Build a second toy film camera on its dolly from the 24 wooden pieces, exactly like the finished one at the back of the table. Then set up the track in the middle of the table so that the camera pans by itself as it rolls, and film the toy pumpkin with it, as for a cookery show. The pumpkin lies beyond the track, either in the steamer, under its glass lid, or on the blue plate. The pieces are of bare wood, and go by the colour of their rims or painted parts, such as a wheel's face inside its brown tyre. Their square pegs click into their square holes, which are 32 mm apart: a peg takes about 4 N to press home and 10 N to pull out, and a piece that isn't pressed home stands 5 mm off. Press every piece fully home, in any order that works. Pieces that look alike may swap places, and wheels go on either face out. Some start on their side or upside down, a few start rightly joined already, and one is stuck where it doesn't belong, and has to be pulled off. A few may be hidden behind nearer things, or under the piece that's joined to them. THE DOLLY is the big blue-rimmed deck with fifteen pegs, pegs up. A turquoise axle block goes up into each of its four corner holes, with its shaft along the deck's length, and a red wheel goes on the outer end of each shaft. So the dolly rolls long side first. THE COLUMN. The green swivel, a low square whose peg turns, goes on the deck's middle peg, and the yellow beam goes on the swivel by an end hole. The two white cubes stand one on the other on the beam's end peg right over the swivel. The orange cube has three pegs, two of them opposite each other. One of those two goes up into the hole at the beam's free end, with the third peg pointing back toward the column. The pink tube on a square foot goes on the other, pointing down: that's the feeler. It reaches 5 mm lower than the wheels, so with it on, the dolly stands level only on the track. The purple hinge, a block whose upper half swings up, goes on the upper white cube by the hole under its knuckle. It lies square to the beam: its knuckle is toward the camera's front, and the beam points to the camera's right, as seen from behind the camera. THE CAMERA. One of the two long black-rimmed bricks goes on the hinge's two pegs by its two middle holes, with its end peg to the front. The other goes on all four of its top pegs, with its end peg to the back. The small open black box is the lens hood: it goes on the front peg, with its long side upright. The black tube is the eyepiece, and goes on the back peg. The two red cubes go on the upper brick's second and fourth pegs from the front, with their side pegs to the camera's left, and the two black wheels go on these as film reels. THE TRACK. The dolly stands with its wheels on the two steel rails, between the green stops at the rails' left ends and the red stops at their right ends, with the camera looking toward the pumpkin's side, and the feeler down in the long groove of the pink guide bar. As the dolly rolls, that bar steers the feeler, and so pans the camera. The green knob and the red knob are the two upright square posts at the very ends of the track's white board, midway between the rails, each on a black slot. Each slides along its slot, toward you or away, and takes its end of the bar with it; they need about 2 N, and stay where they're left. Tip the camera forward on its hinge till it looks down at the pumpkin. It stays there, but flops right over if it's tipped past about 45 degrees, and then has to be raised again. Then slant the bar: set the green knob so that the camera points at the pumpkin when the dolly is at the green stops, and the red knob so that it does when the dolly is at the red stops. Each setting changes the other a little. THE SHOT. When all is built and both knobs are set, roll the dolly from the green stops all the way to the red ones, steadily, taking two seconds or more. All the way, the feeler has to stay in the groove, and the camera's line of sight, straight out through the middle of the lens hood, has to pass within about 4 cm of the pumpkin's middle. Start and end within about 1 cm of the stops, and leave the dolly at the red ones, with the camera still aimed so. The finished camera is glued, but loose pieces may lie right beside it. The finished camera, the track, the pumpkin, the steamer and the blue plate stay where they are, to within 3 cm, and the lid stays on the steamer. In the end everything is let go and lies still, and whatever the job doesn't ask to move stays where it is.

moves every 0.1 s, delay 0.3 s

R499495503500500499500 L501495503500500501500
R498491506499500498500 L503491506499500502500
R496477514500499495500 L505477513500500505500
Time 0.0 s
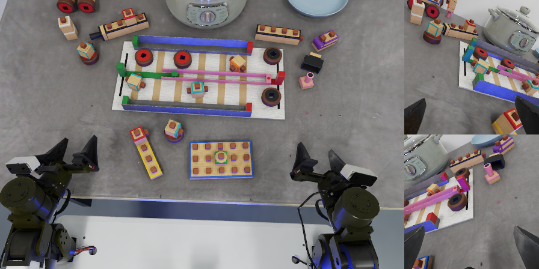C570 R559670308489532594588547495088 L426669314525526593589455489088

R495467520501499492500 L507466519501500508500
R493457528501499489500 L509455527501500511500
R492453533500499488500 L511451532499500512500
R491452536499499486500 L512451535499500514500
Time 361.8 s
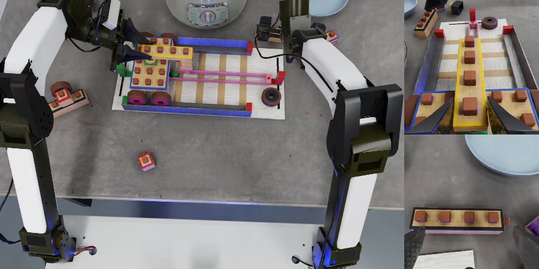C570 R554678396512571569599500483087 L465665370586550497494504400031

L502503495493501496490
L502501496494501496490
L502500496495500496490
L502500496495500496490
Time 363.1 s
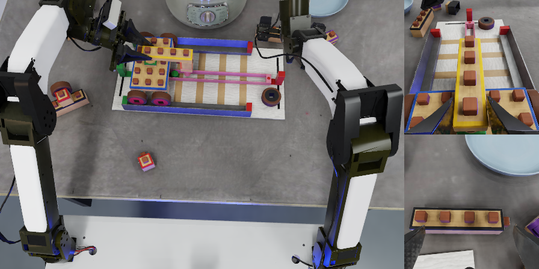C570 R554678396512571569599500483087 L465666370586550494492502400031

L501500496495499497490
L501501496495499497490
L501499497495499497490
L501499497495499497490
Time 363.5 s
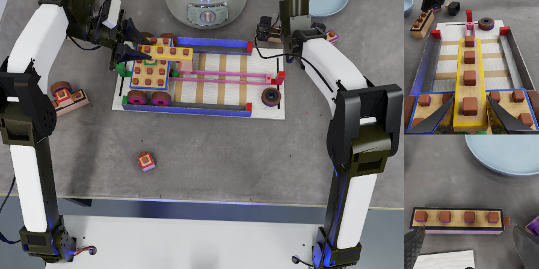C570 R554678396512571569599500483087 L465665370586550493491502400031

L501498497495500497490
L501498497495500497490
L501500496495499497490
L502502496495499497490
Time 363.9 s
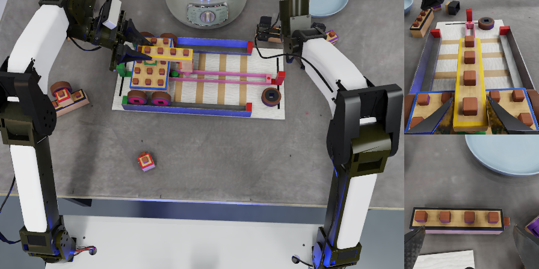C570 R554678396512571569599500483087 L465666370586550494492502400031

L501501496495499497490
L501498497496499497490
L501498496496500497490
L501498496496500497490
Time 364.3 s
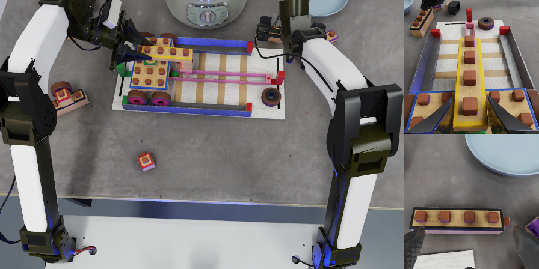C570 R554678396512571569599500483087 L465666370586550493492501400031

L501498496496499497490
L501498496495499497490
L501498497495499497490
L501498497496500497490
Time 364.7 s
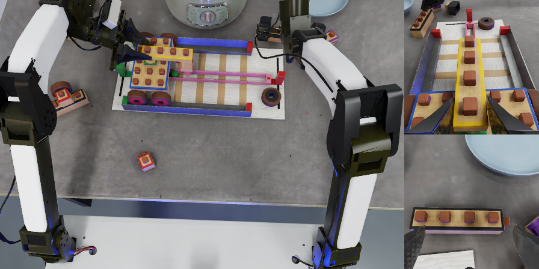C570 R554678396512571569599500483087 L465666370586550493491501400031

L501498497496500497490
L502499496495499496490
L502500496494499496490
L502499496494499496490
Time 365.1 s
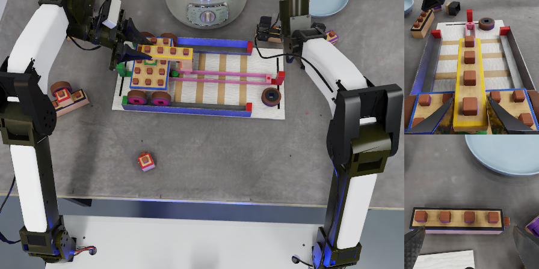C570 R554678396512571569599500483087 L465665370586550494491502400031

L502498496495499496490
L502498497495499496490
L502498497495500496490
L502497496495500496490
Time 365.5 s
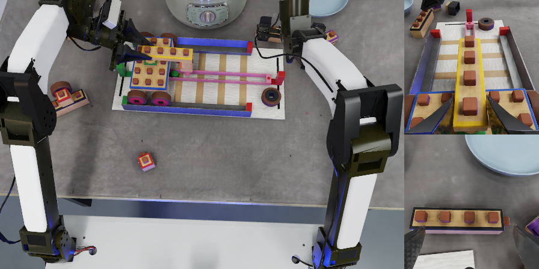C570 R554678396512571569599500483087 L465666369587550493492501400031

L502498496495500496490
L502500496495499496490
L502500496495499496490
L501500497495499496490
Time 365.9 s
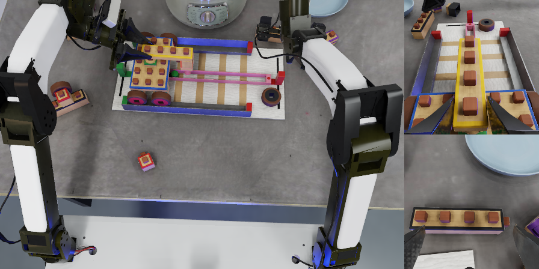C570 R554678396512571569599500483087 L465665370587549493492501400031

L501497497495500496490
L502497497495500496490
L502499496495500496490
L502501496495499497490
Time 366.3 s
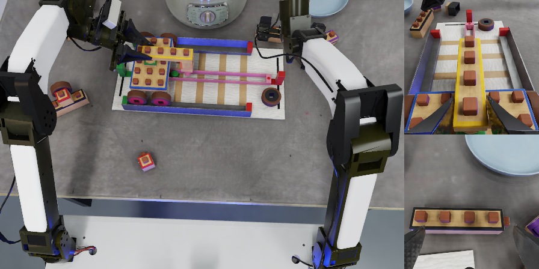C570 R554678396512571569599500483087 L465665370587549493492501400031

L502501496495499497490
L501500496495499497490
L501498497496500497490
L501498496496500497490
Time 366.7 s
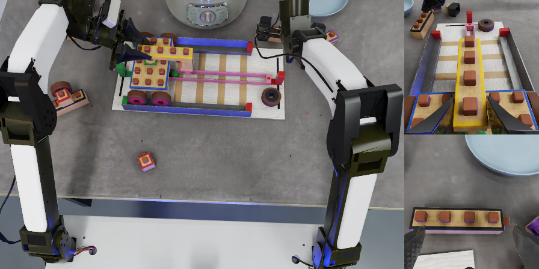C570 R554678396512571569599500483087 L465665370587549493492500400031

L501498496496500497490
L501499496495499497490
L502499496495499497490
L502500496495499497490
